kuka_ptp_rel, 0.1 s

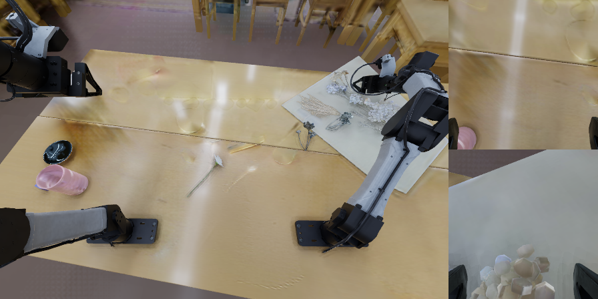R joints -33 157 137 -30 -32 -31, 596 -595 45, 75 14 -64, 17 -98 -1, 79. L joints 12 78 98 -84 7 10, 276 349 312, 45 -2 -89, -1 -100 2, 98. Camera -32 2 617, 46 1 -89, 1 -100 -1

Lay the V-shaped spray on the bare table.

R: PTP_REL {A1 0.00, A2 0.04, A3 0.06, A4 0.00, A5 0.00, A6 0.00}
R: GRIP(38.3)
